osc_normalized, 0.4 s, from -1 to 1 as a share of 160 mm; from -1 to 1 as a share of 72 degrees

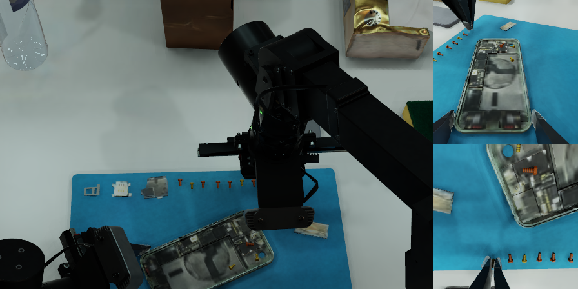R 403 -84 24, 1 1 -100, -4 100 1, 4. L 275 52 12, 38 -83 -41, -91 -41 0, 73. Camera 3 0 860, 47 -2 -88, -1 -100 2

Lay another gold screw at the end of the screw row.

[0.001, 0.000, 0.003, -0.005, 0.008, 0.004, 0.56, 0.000, 0.000, 0.000, 0.000, 0.000, 0.000, -0.42]
